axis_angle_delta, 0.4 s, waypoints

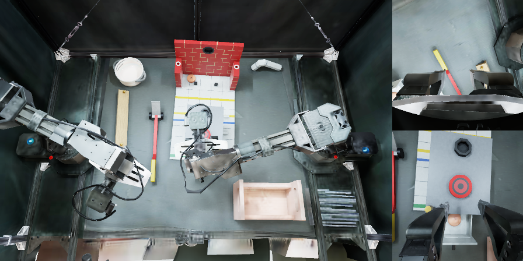R -22 -17 183, 57 -10 -82, 1 -99 13, 43. L -120 205 239, 8 15 -98, 41 89 17, 34. Camera -256 16 965, 33 -1 -95, -1 -100 1

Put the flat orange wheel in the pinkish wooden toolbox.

right position: 17.2 0.5 -0.6; rotation: 0.39 -0.59 0.71 12.9; gripper: 4.4
left position: 0.0 0.0 0.0; rotation: -0.99 0.11 -0.06 0.1; gripper: 3.4
